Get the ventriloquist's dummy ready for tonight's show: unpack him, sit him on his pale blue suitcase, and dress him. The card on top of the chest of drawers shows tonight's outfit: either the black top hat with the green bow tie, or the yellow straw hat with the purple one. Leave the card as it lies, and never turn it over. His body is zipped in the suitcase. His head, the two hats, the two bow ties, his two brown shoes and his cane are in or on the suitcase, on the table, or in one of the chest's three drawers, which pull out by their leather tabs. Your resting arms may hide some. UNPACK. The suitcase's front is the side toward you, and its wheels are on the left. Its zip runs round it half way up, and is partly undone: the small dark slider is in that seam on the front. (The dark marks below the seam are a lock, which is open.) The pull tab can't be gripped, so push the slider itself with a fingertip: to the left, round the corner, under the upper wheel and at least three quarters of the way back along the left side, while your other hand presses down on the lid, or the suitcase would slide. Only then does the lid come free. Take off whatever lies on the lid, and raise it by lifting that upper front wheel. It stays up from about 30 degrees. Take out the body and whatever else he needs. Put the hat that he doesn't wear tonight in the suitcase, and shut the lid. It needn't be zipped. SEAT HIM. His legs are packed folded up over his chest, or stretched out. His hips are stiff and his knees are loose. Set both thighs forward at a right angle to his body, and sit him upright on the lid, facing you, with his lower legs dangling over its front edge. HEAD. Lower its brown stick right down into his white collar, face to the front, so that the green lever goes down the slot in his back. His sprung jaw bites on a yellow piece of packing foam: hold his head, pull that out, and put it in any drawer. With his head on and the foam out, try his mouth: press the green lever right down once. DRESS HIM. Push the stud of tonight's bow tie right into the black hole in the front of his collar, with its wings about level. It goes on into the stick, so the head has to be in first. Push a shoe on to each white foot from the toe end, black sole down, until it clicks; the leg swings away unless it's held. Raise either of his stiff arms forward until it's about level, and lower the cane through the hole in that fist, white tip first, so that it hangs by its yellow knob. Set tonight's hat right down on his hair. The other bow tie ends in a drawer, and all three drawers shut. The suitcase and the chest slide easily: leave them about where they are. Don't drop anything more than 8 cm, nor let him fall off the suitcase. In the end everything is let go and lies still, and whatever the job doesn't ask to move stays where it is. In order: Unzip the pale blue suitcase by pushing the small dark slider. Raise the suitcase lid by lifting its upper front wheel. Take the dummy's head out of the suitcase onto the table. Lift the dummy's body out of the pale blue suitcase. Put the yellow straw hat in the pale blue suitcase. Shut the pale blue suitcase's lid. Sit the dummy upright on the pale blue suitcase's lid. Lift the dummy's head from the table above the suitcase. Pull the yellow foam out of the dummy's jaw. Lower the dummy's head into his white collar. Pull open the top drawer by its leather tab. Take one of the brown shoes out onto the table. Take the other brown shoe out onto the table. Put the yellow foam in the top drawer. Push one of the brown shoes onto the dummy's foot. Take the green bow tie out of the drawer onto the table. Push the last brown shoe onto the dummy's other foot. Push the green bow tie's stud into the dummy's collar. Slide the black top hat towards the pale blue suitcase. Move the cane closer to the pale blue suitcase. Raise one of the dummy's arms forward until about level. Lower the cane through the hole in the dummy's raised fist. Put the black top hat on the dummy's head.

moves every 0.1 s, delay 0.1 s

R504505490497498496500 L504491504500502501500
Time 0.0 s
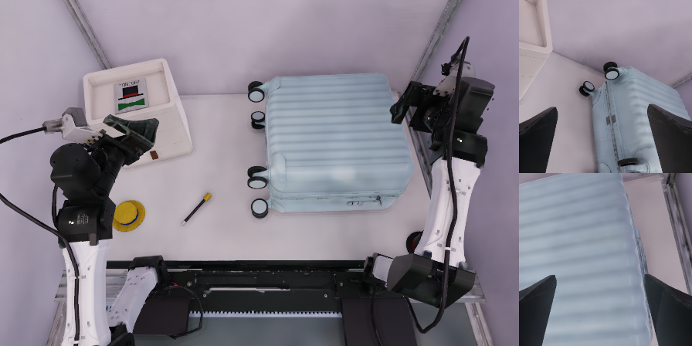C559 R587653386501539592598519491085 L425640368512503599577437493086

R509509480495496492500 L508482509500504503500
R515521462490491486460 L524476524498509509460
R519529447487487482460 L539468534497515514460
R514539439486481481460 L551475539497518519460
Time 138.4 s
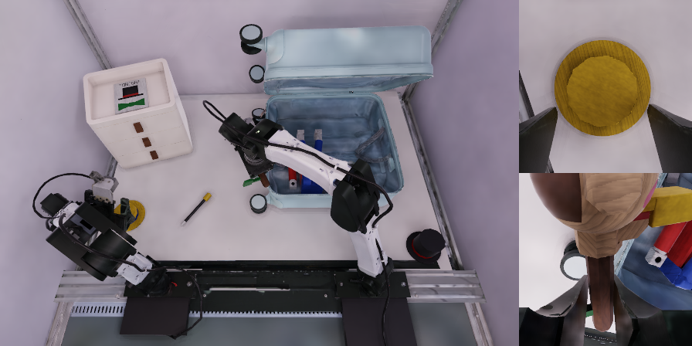C559 R487708375494591541590488541022 L377733356518571568597501474086

R468501511506499503490
R464503513506499504490
R470500511506499503490
R469503509506499504490
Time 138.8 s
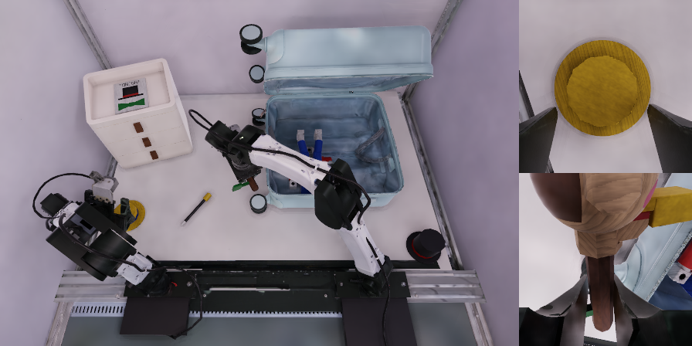C559 R478715376493591540589487544022 L377733356518571568597501474086

R467504510506499505490
R463507511506498506490
R467503511506499506490
R467506509505498506490
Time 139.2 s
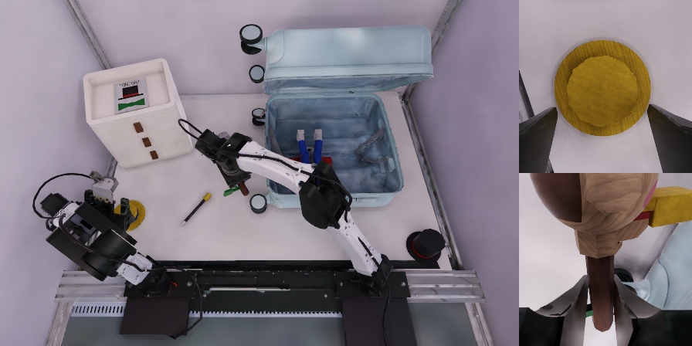C559 R471722376493592540588487546022 L377733356518571568597501474086

R467507508505498506490
R463509509505498507490
R467505508505498507490
R474506506504499506490
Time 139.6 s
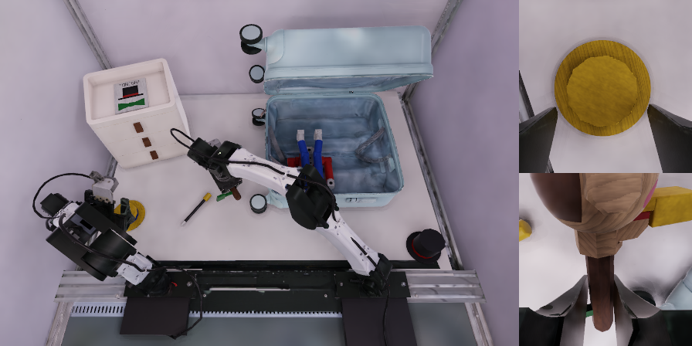C559 R464731376491591539587487548022 L377733356518571568597501474086

R480503506504499506490
R482498508504500507490
R485499509504500507490
R488501507504500506490
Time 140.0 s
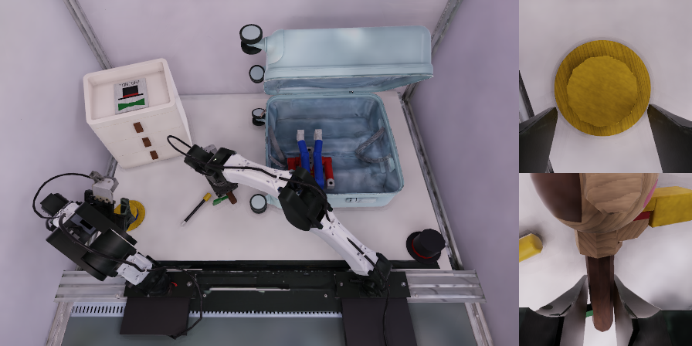C559 R460737377489591540586489549022 L377733356518571568597501474086

R491503505503500504490
R493502504503500504490
R492496505503500504490
R492495505503500504490
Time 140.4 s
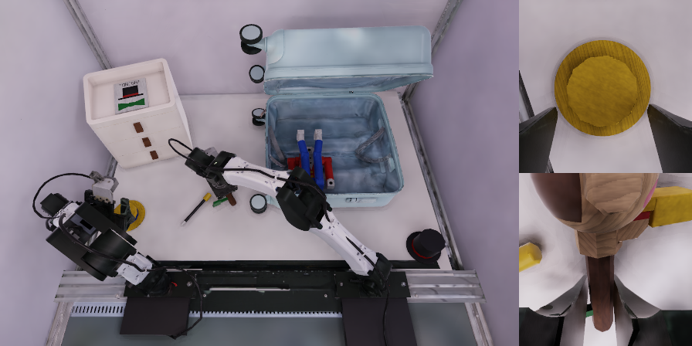C559 R460741377489591540586489549022 L377733356518571568597501474086

R493495505503500504490
R493498504503500503490
R494499504503500503490
R495498503502500502490
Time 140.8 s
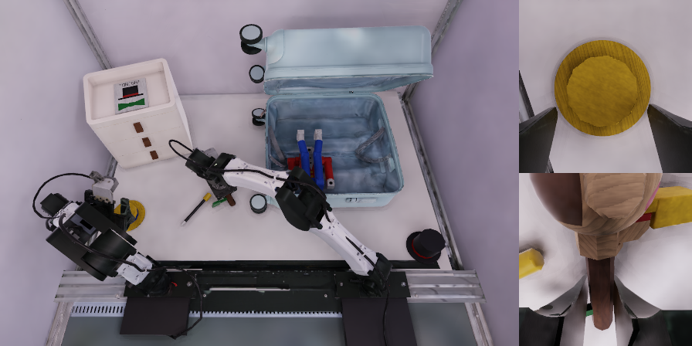C559 R459742377488590541586490549022 L377733356518571568597501474086

R495498503502500502490
R496498503502500502525
R496498503502500502525
R496498503502500502523
hold
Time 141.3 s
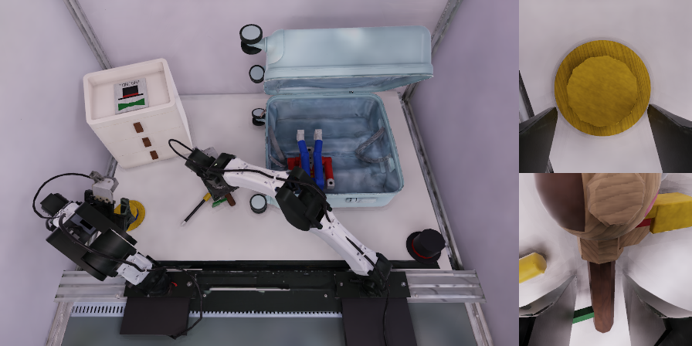C559 R458742378486589543587491549045 L377733356518571568597501474086

hold
R502499498
R502499498
R502499498
R502499498
R502499498
R502499498
R502499498
R502499498
R502499498
R502499498
R501499498
R503492495
R504484492
R511466488499501499540
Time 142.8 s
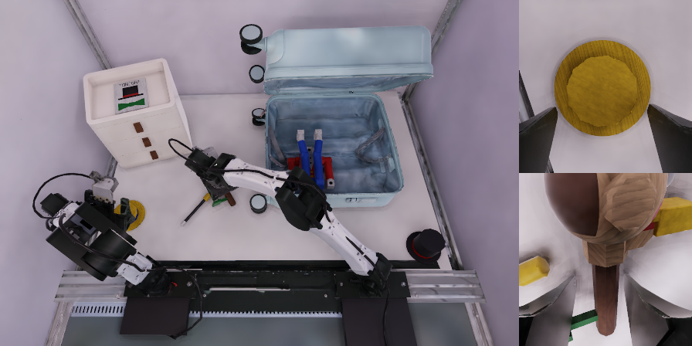C559 R458742378486589543587491549045 L377733356518571568597501474086

R517448485500501500540
R527430487500502501528
R533417492501504504500
R524432498502503505500
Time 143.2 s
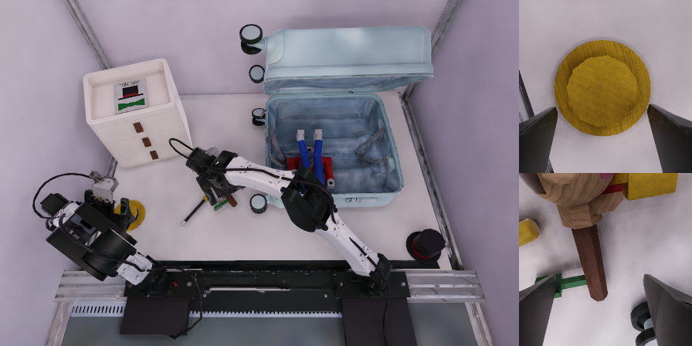C559 R465730372490591540587488549084 L377733356518571568597501474086

R532439501501505504500
R540446502500506502500
R555449501498509501500
R563442502498510502500
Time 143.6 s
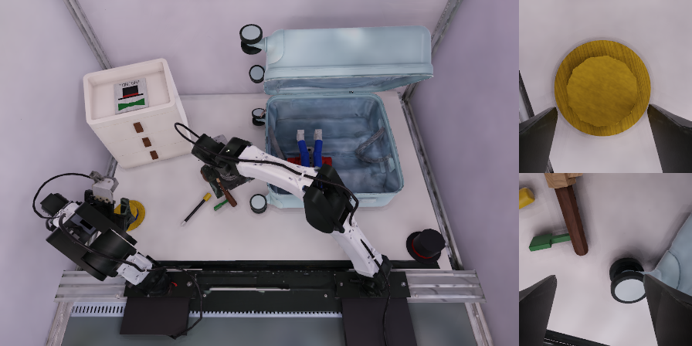C559 R475715370491592539588489545084 L377733356518571568597501474086

R559445503499510504500
R552452504500509504500
R546464502499509503500
R533478502498506502500
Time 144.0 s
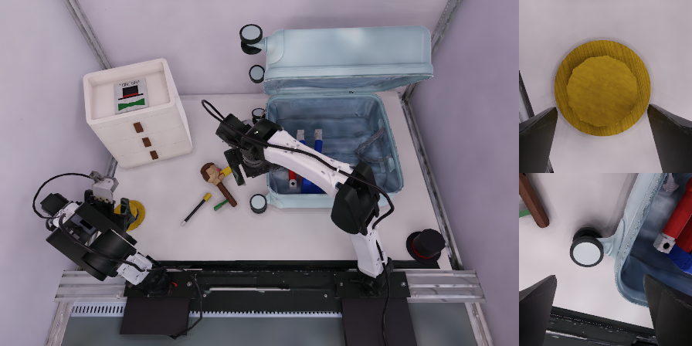C559 R492701371494592539593491537084 L377733356518571568597501474086

R534483504498507503500
R537483506499508504500
R544480507499510504500
R535478508501508505500
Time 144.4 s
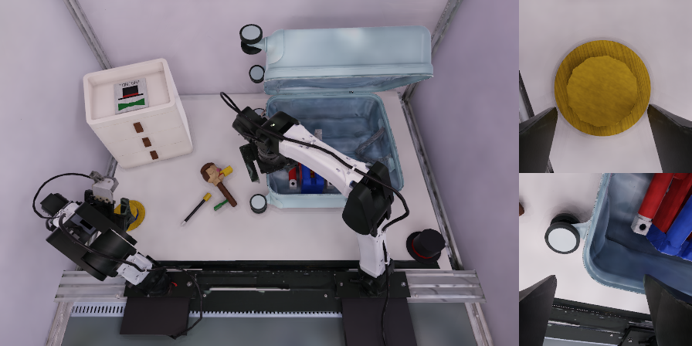C559 R503699371498594534595491529084 L377733356518571568597501474086

R534481512502509505500
R535489514501509505500
R541494517500510505500
R533494516501508504500
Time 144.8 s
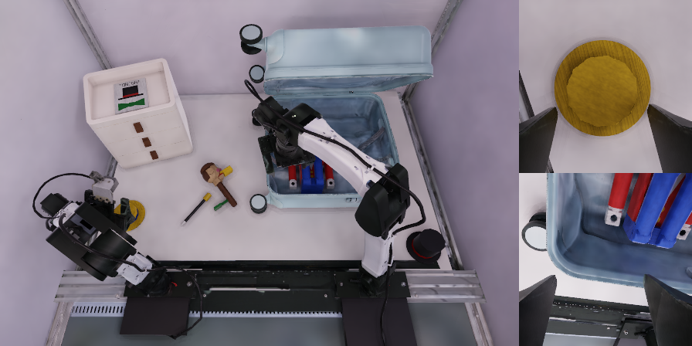C559 R513697373499594533598494521084 L377733356518571568597501474086

R528497522503507505500
R524501526504506506500
R524506530504507506500
R521503530505506506500
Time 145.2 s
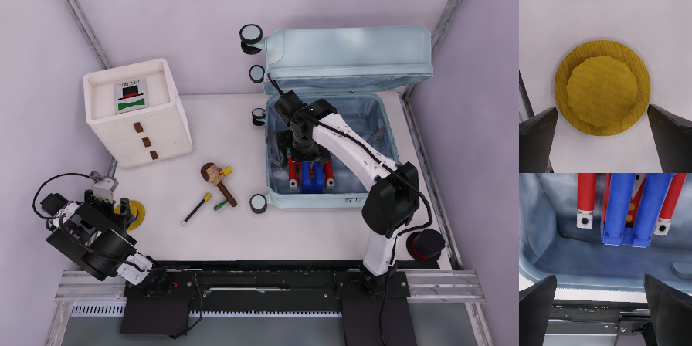C559 R525701377502596528599495509084 L377733356518571568597501474086

R515503531507504505500
R508505529507502505500
R505508527506501504500
R504507526505501504500
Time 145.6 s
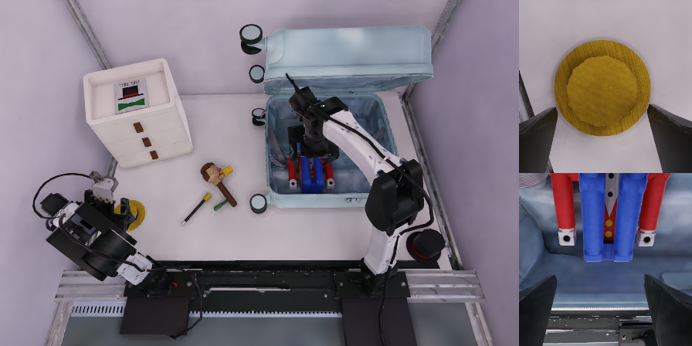C559 R529703382501595530600498503084 L377733356518571568597501474086

R505507526505501503500
R504509524504500503500
R503509522504500502500
R503508521504500502500
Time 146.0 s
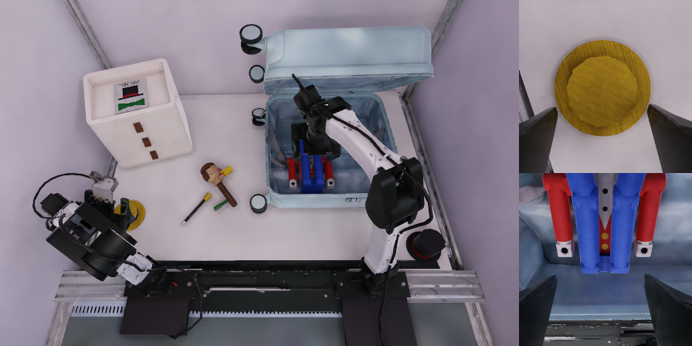C559 R531705385501595531600499501084 L377733356518571568597501474086

R503507520504500502500
R504507520503500502500
R503506519503500502500
R502505517503500501500
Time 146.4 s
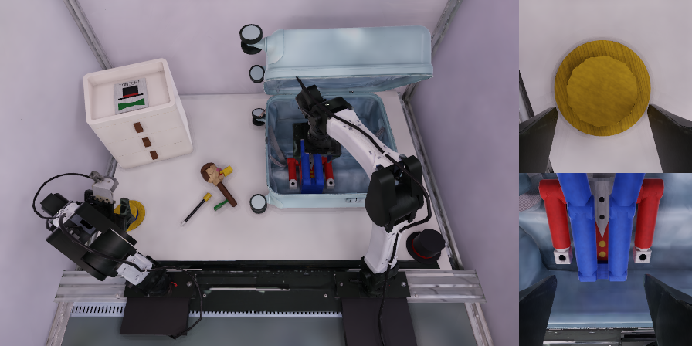C559 R532707387501595531600499499084 L377733356518571568597501474086

R500502515504499501500
R500500514504499502500
R500500514504499502500
R500500514504499501500
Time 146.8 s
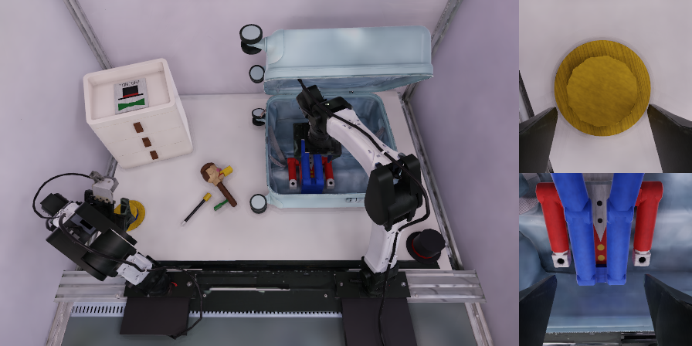C559 R532707388501595531600500499084 L377733356518571568597501474086

R500500512503499501500
R500500509
R500499506
R499497504
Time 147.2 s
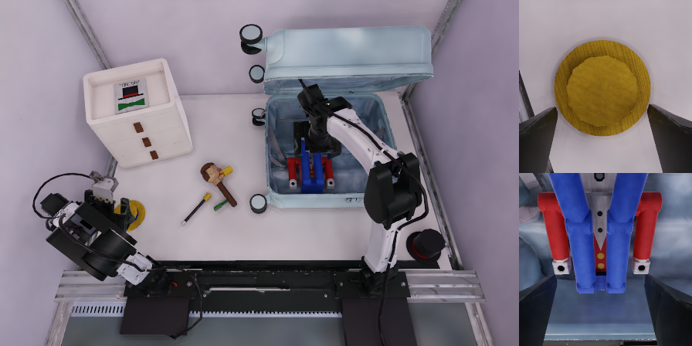C559 R533708390500595532600500500084 L377733356518571568597501474086

R499496502
R499496501
R499496501
R499497501
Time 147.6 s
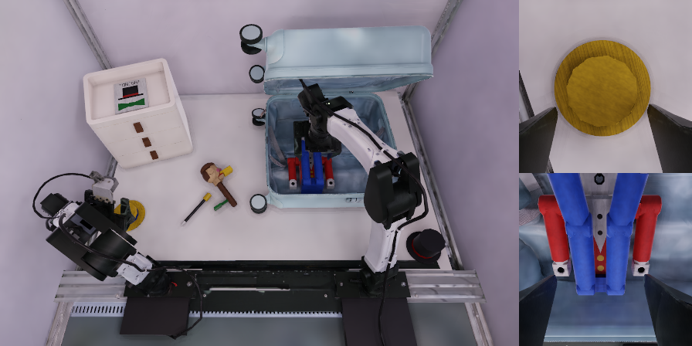C559 R533708390500594533600500500084 L377733356518571568597501474086

R499498500
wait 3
R501506500
R501512501500501500500
R502518502
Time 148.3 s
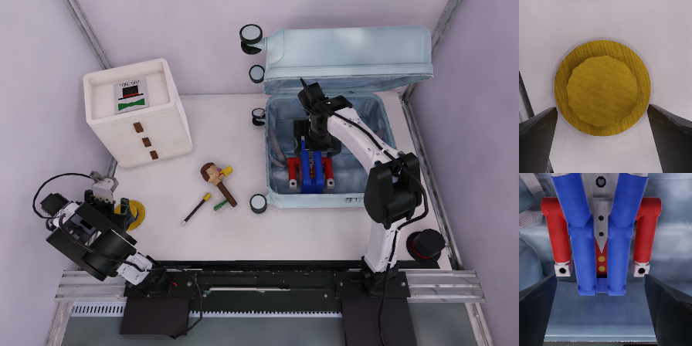C559 R532707391499594534600501500084 L377733356518571568597501474086

R503523502499502500500
R503524502
R503523504
R502522504
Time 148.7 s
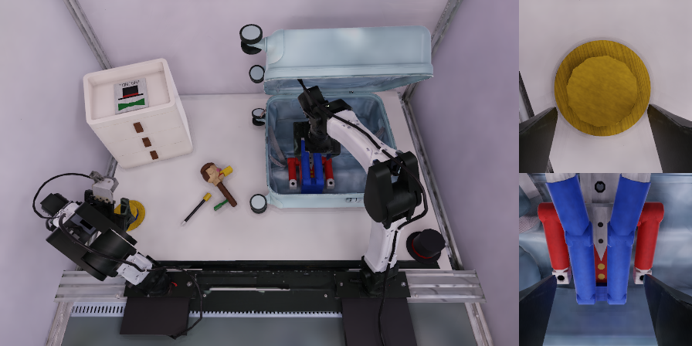C559 R533712392499594534600501500084 L377733356518571568597501474086

R502523503
R502522503
R502520502
R502519501
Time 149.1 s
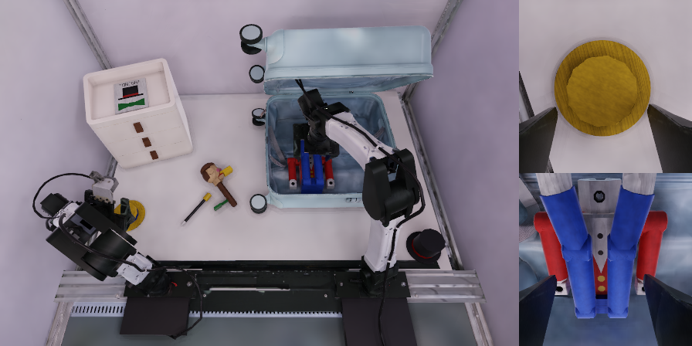C559 R533715394499594535600501499084 L377733356518571568597501474086

R502518500
R502518500
R503519500
R503516499
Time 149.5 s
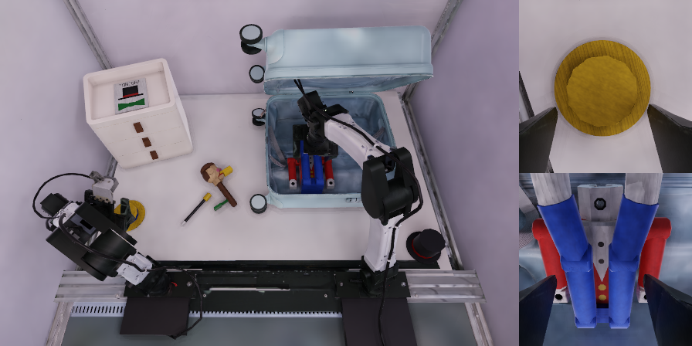C559 R532718395499594535600502499084 L377733356518571568597501474086

R503514498
R503511497
R503510496
R503510496
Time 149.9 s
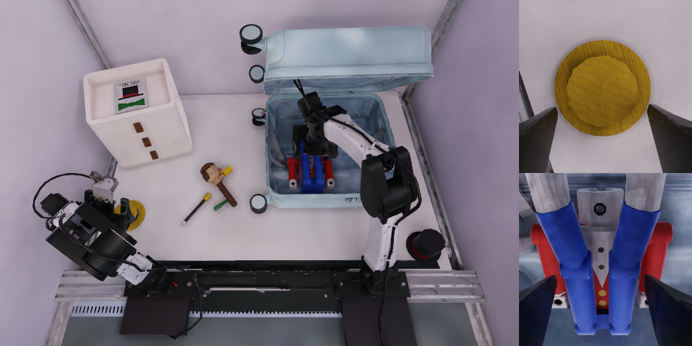C559 R532719395499594535600502499084 L377733356518571568597501474086

R503510495
R503509496
R502506498
R501502500
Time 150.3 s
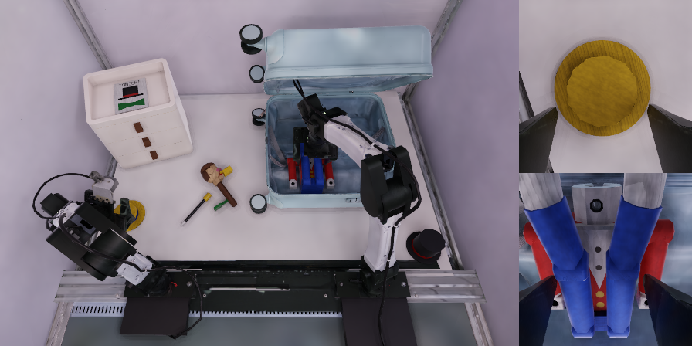C559 R533722394500594533600501498084 L377733356518571568597501474086

hold
hold
hold
R500500500501500500460
R500500500501500500460
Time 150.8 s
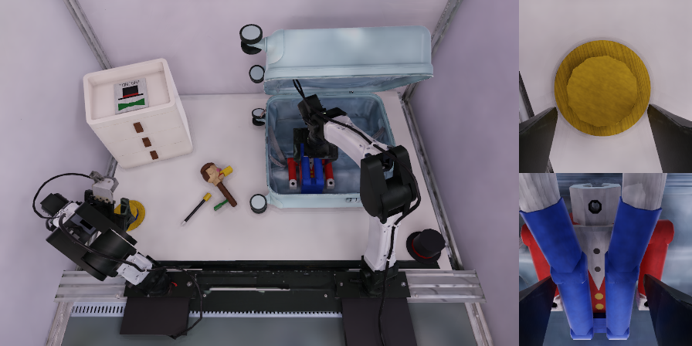C559 R533722394500594533600501498074 L377733356518571568597501474086

R500500499500500500460
R502500499500500499460
R502500499500500499460
R502500499500500499460
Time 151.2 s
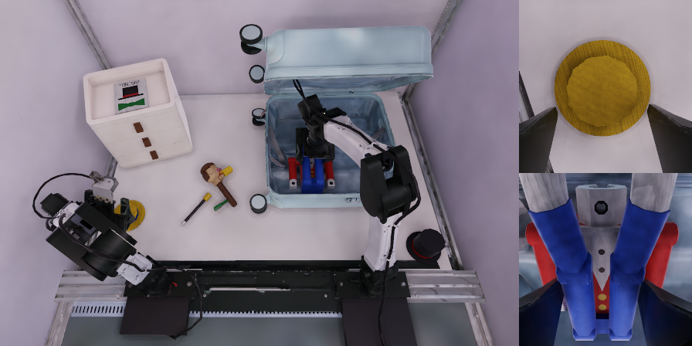C559 R533722395499594534600502499067 L377733356518571568597501474086

R502500499
R502500499
R501500499
R502500499
R502500499
R501500499
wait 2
R502500499 L501502504
R502500499 L503504507
R502500499 L503504506
L502504504
R502500499 L500508504
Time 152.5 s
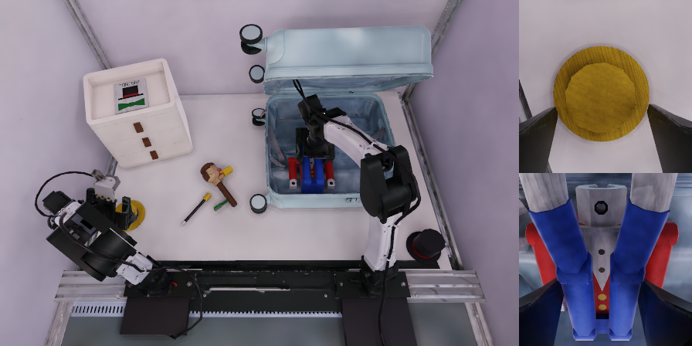C559 R533722395499594534600502499067 L378733357519570569596501473086

L500512506
R502500499 L501516508
L501517507
R502500499 L499515506
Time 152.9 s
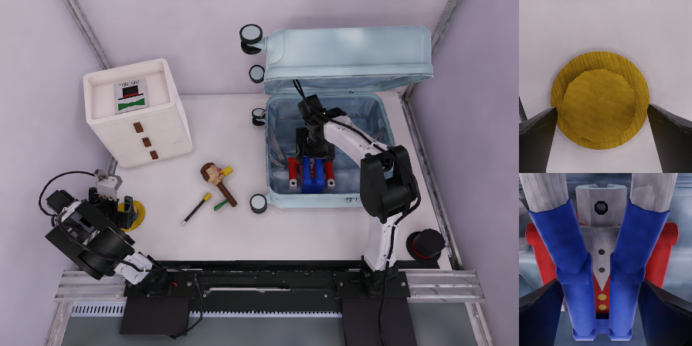C559 R533722395499594534600502499067 L379736359520570569596500472086

L497513506
L497513505
L497514505499497501500
R502500499 L497513503498497501500
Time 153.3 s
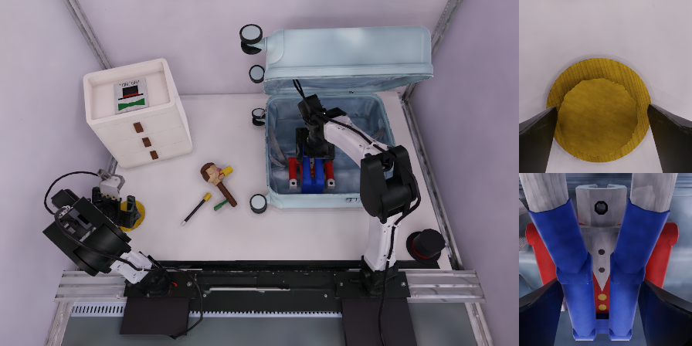C559 R533722395499594534600502499067 L380738361520569570596500472086

L496511502498497501500
L496508501498498501500
L497507500498498501500
L497507499498498501500
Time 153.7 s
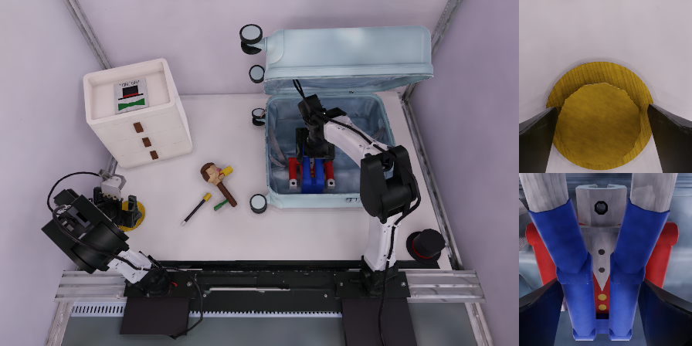C559 R533722395499594534600502499067 L379739362519569570596500473086

L498506499498498501500
R502500499 L498507498498498501500
L499506498
L498504499
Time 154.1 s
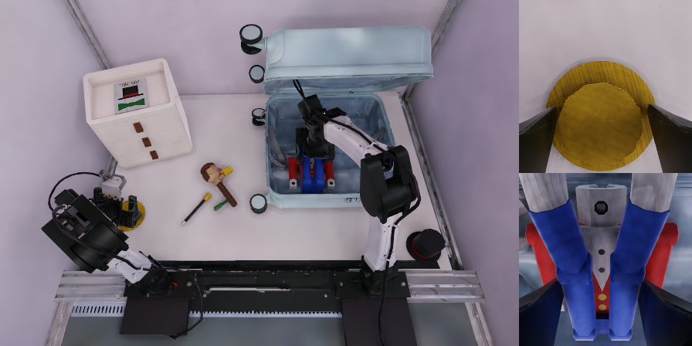C559 R533722395499594534600502499067 L379740361518570569597500474086

L498501500
hold
hold
L499500500500500500460
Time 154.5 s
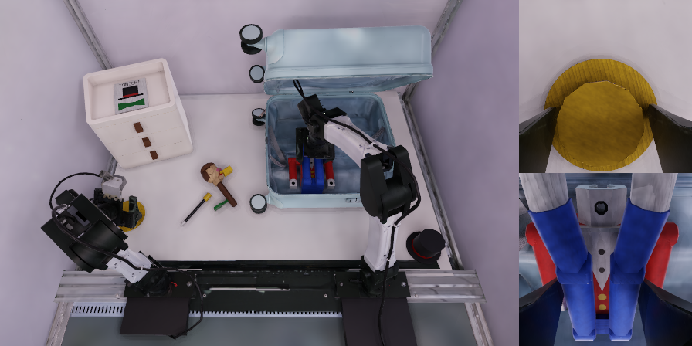C559 R533722395499594534600502499067 L379741361518570569597500475086

L499500500500500500460
R501500499 L499500500500501501460
L499500500500501501460
L500500500500501501460
